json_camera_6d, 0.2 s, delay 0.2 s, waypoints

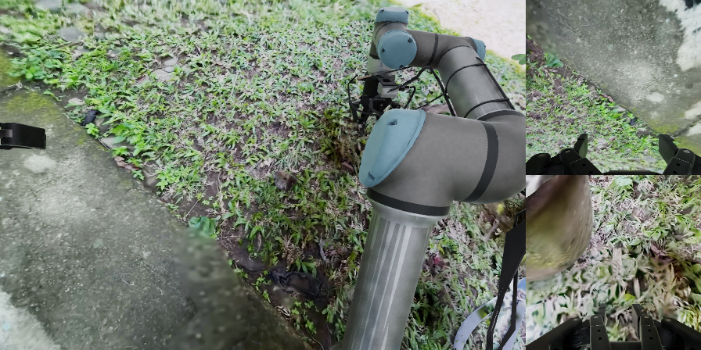R 302 -124 1048, -2 82 58, -100 0 -2, 36. L -372 -50 548, -3 1 100, -100 -2 -3, 87. Camera 884, 2 -48 -88
{"right": {"position": [0.302, -0.124, 1.048], "rotation": [0.016, 0.578, -0.816, -1.000, -0.005, -0.023], "gripper": 0.036}, "left": {"position": [-0.372, -0.050, 0.548], "rotation": [-0.017, 1.000, -0.012, -0.999, -0.018, -0.027], "gripper": 0.087}}

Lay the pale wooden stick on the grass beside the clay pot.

{"right": {"position": [0.302, -0.115, 1.058], "rotation": [0.007, 0.581, -0.814, -1.000, -0.015, -0.020], "gripper": 0.036}, "left": {"position": [-0.372, -0.050, 0.548], "rotation": [-0.017, 1.000, -0.012, -0.999, -0.018, -0.027], "gripper": 0.087}}
